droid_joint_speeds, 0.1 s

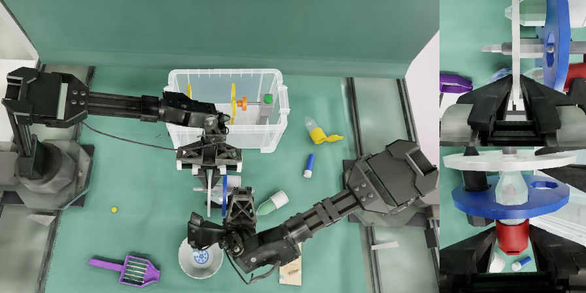R joints 29 26 0 -41 88 38, -67 -59 102, 72 5 -69, 69 1 73, 36. L joints 6 22 -4 -25 76 -77, -30 16 123, -41 -1 -91, 2 -100 0, 6. Camera -281 -12 924, 40 1 -92, 5 -100 1

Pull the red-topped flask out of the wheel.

[0.00, 0.00, 0.00, 0.00, 0.00, 0.00, 1.00, 0.00, 0.00, 0.00, 0.00, 0.00, 0.00, 1.00]
